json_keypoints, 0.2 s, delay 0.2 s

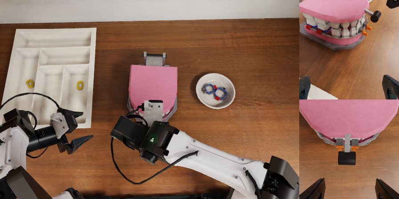R 228 8 158, 47 -6 -88, -5 -100 4, 54. L 243 222 148, 38 -80 -45, -90 -43 -1, 81. Camera 32 30 906, 36 -2 -93, -3 -100 1
{"right": {"points": [170.8, 15.1, 263.5, 229.6, 45.2, 156.6, 225.6, -29.1, 159.4]}, "left": {"points": [197.2, 318.6, 202.8, 197.6, 200.3, 148.1, 289.1, 243.8, 148.6]}}

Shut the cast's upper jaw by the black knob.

{"right": {"points": [167.9, 16.3, 286.4, 230.6, 49.7, 182.7, 225.2, -25.0, 182.4]}, "left": {"points": [197.2, 318.6, 202.8, 197.5, 200.2, 148.2, 289.4, 243.9, 148.8]}}
